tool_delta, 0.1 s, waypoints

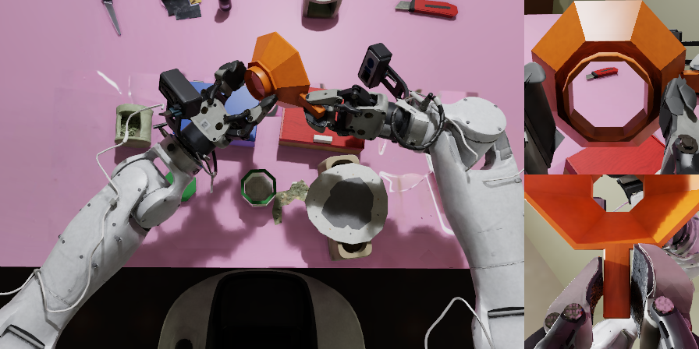R 75 673 231, -97 -2 23, -11 91 -40, 18. L -9 678 264, 72 -18 67, 62 -26 -74, 67. Camera 925, 0 98 17, 100 0 0

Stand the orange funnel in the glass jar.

R500501501500500500482 L500497499501499500526
